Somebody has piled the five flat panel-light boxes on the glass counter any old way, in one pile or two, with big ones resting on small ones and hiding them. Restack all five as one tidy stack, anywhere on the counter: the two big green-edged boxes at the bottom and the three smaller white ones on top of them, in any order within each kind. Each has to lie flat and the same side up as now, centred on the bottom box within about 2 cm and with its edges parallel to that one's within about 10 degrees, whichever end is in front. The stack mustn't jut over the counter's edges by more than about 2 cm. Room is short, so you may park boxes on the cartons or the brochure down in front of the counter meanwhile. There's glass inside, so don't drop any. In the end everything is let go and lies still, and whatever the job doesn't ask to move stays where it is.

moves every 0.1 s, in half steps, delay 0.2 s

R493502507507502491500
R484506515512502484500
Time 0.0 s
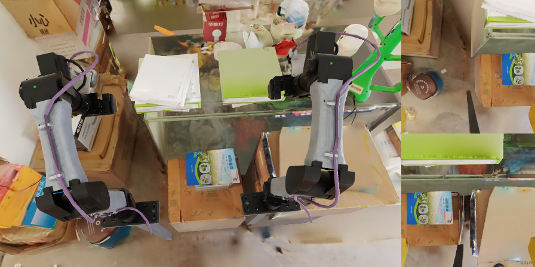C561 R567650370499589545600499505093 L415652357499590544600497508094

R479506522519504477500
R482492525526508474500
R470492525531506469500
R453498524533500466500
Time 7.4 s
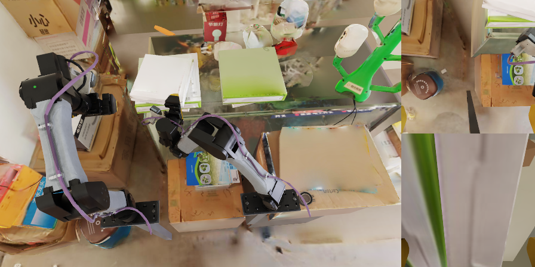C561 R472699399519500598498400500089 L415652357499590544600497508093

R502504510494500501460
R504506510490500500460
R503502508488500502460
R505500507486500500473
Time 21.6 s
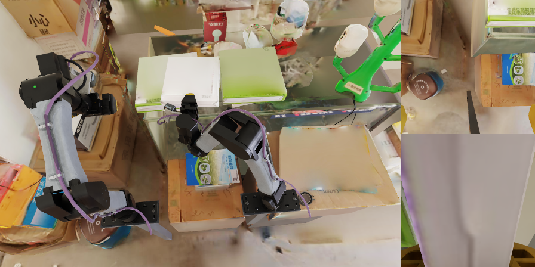C561 R488689397509501600495400501035 L415652357499590544600497508093

R576486504506486509490
R573486502506484509490
R575484500508486509490
R575482500508486509490
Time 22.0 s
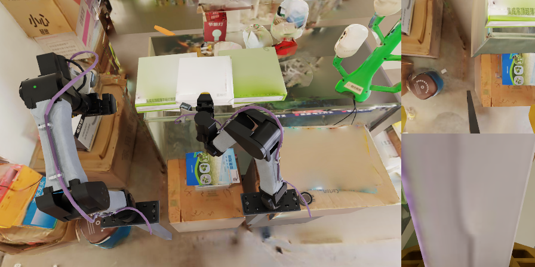C561 R503689398505504600495400504035 L415652357499590544600497508093

R573478500510486511490
R573474500510486511490
R573472498512486510490
R570470497512486510490
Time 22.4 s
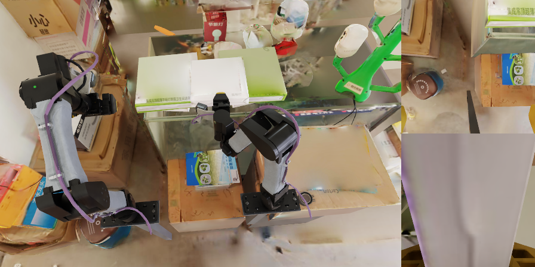C561 R518691399502508600494401508035 L415652357499590544600497508093

R568470497514486510490
R568470497514486510490
R568470497513486508490
R570472495513486508490
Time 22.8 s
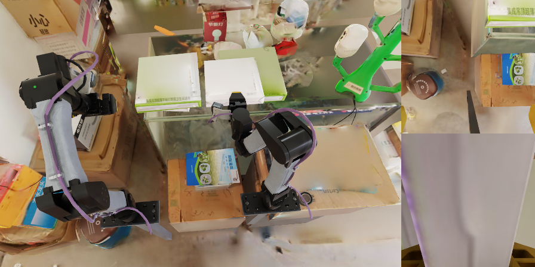C561 R532690399500510600496401510035 L415652357499590544600497508093

R570472493513486506490
R562474492513486504490
R557472491515484504490
R557472487514484502490
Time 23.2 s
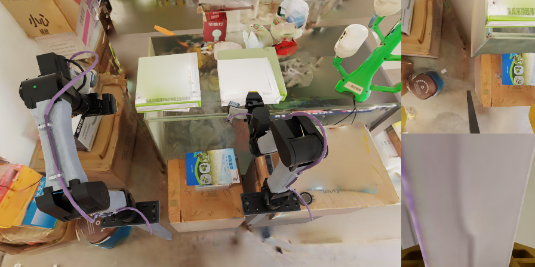C561 R548690399500511599499401511035 L415652357499590544600497508093

R552474486514484502490
R556472481514484500490
R555472479514484498490
R553474475514484498490
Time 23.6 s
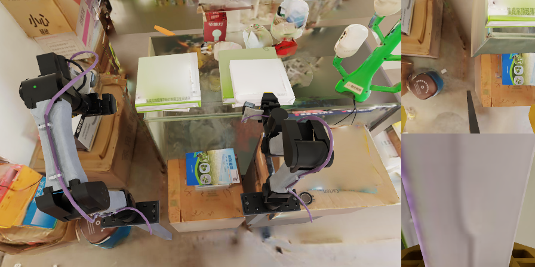C561 R562690398500511599501401511035 L415652357499590544600497508093

R552476473514484496490
R552482471514484496490
R548482472511484494490
R548484470511484494490
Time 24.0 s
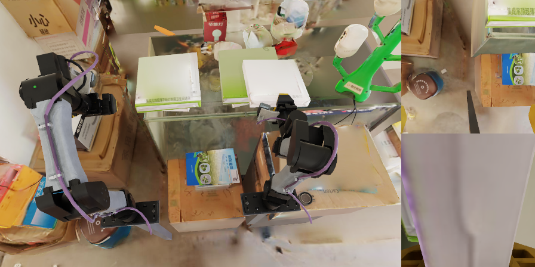C561 R576689394500509600504401509035 L415652357499590544600497508093

R548484470511482492490
R548484470511482492490
R552486469511482490490
R554488471511482490490
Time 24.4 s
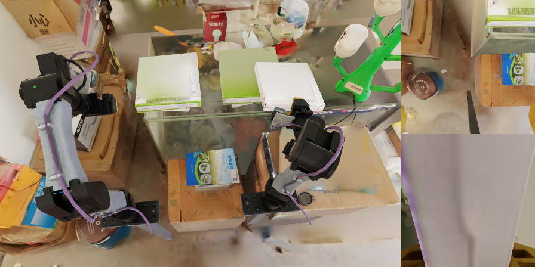C561 R588688389500508600506401508035 L415652357499590544600497508093

R558492472508484489490
R534496484506484489490
R536504486506484489490
R544512485505484491490
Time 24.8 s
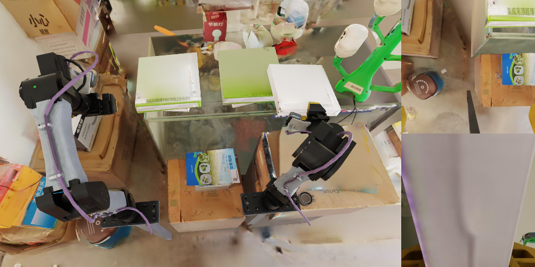C561 R601686382501505600506400505035 L415652357499590544600497508093

R556518481503484491490
R548518484501492492490
R541520489501492492490
R534526495499492494490
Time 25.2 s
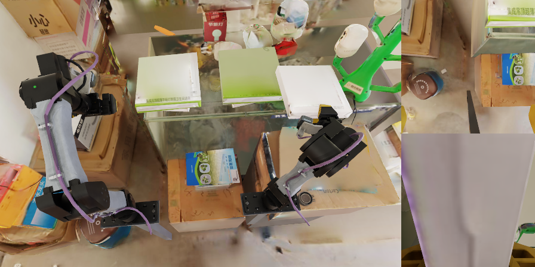C561 R610685379499503600505400503035 L415652357499590544600497508093

R532534497498490498490
R524534496498494498490
R522534497
R518534497
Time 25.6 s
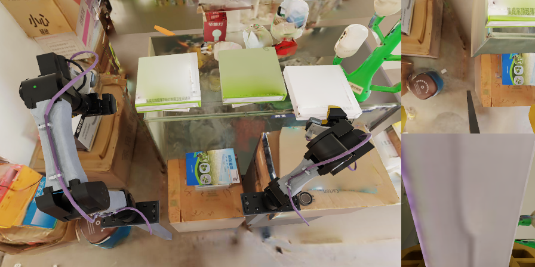C561 R616685377499502600503400502035 L415652357499590544600497508093

R520534499
R522534497496496501490
R520536497
R518538497
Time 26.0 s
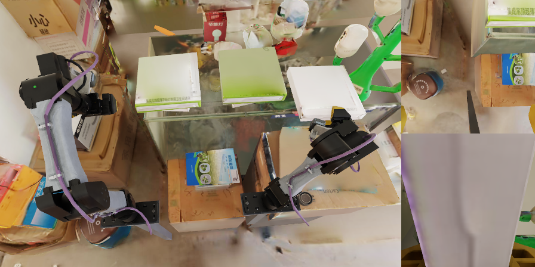C561 R620685377499501600502400501035 L415652357499590544600497508093

R518542499496498503490
R514542500495498505490
R510540500495498505490
R506536501496496503490
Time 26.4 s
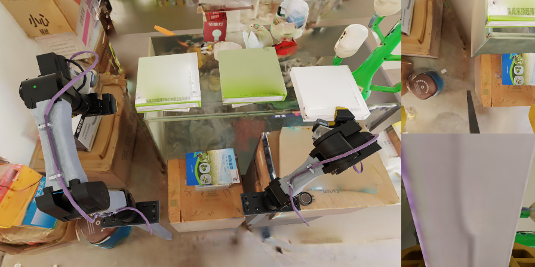C561 R622685376500501600501400501035 L415652357499590544600497508093

R504538501495496505490
R504538499495496505490
R504538499495496505490
R504536499495498505490
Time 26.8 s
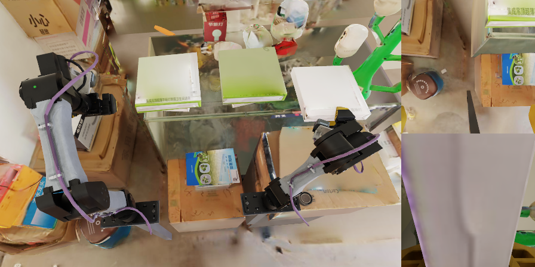C561 R623685376500501600500400501035 L415652357499590544600497508093

R502526500
R498514500
R498504500
hold
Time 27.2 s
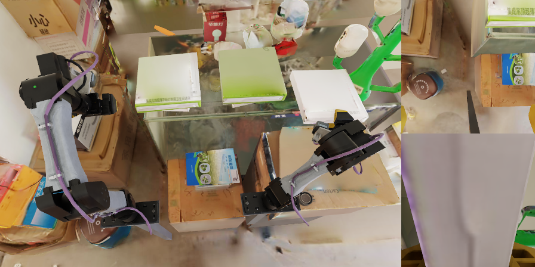C561 R623689376499503600502400503035 L415652357499590544600497508093

hold
hold
hold
hold
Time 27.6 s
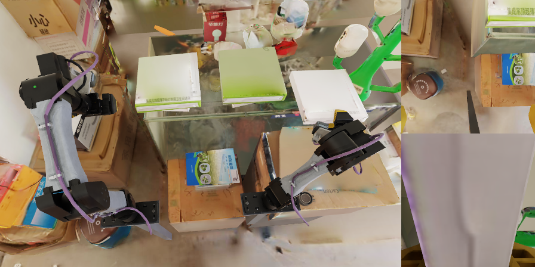C561 R623689376499503600502400503035 L415652357499590544600497508093

R503528504498500500490
R503552506496500499490
R505574507493500497490
R504578510491500497490
R504558528495502493490
R505540546496504490490
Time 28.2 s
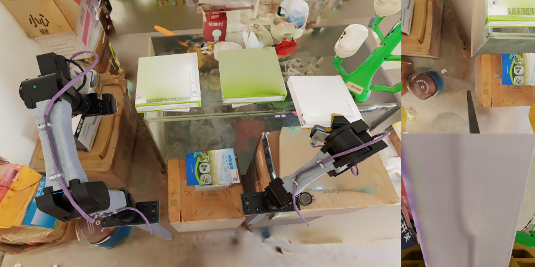C561 R624697376498506600505400506035 L415652357499590544600497508093

R501520567498502490490
R496510576499502492490
R494504578501502494490
R496504574
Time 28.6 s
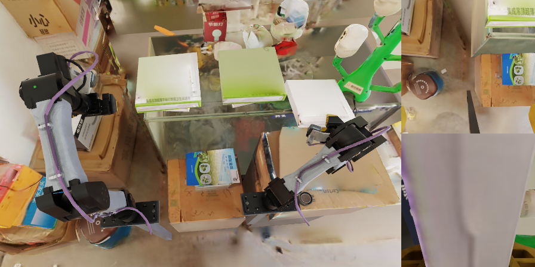C561 R625707382499510599505401510035 L415652357499590544600497508093

R498506551500504500490
R500516528502504500490
R502528510
R503536506504504501490
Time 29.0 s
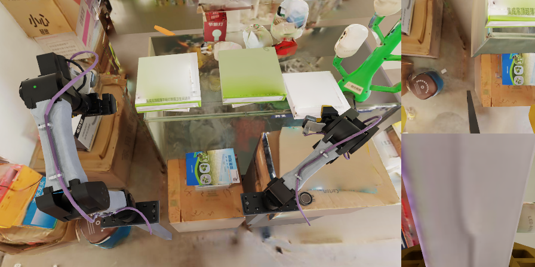C561 R623708394496510599500400510035 L415652357499590544600497508093

R501528504506504501490
R499520504504504501490
R496516503503504506490
R494518501499502504518
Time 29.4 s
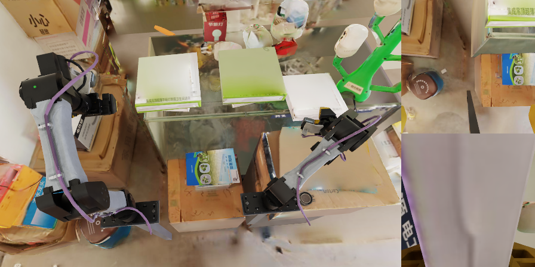C561 R624713395497509600499400509035 L415652357499590544600497508093

R494520503497502505518
R494522503495502505532
R490532502491502508517
R490538500489504510525
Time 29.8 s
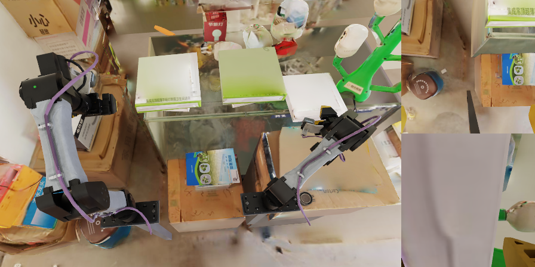C561 R625713395497506600498400506056 L415652357499590544600497508093

R488542500487504510517
R488544500487504510516
R488550500486504512508
R488552498484504515500
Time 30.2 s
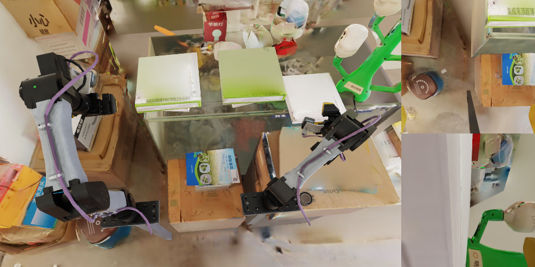C561 R625712396497506600496400505084 L415652357499590544600497508093

R487556496482504517500
R485556496482504517500
R487556496482504517500
R487556496482504517500
R487556496483504519500
R487556496483504519500
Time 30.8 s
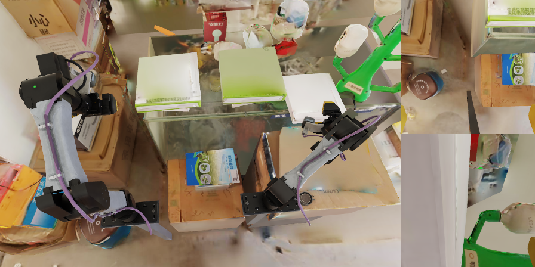C561 R625711396497504600494400504092 L415652357499590544600497508093

R489554494485504519500
R492546491485504519500
R492536489488502516500
R495522493492500511500
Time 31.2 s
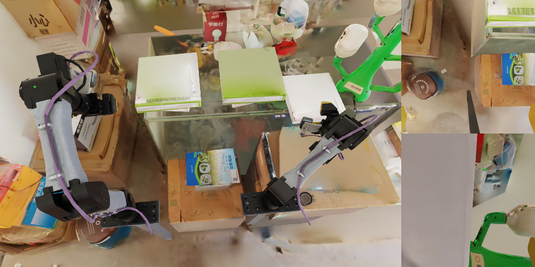C561 R624715397497507600496400507092 L415652357499590544600497508093

R497510496497500507500
R500504498
hold
hold
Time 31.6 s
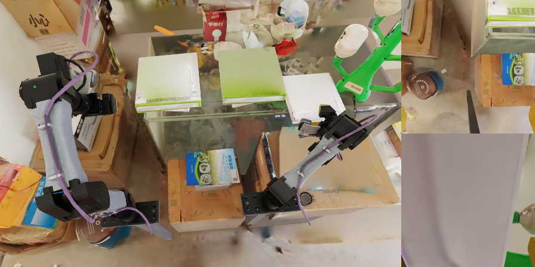C561 R624718396498511599501401511092 L415652357499590544600497508093

hold
hold
R495496470502496498500
R491494443503492495500
R493500420502494498500
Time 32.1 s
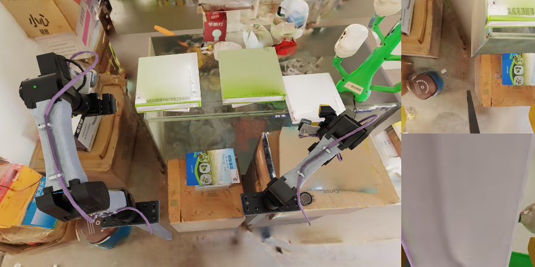C561 R624719396498512599501401512092 L415652357499590544600497508093

R501496415503494495500
R498486448505492491500
R487464470500492490500
R479444483493492493500
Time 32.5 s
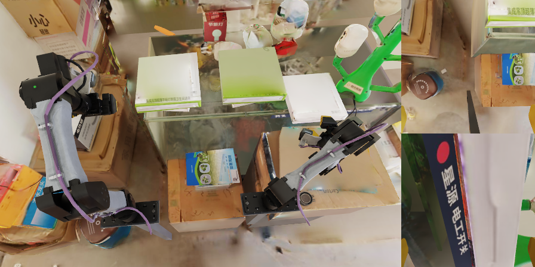C561 R624723383500516599510402516092 L415652357499590544600497508093

R471422486489494494500
R474406490491496491500
R467412493489498492500
R455426497485502496500
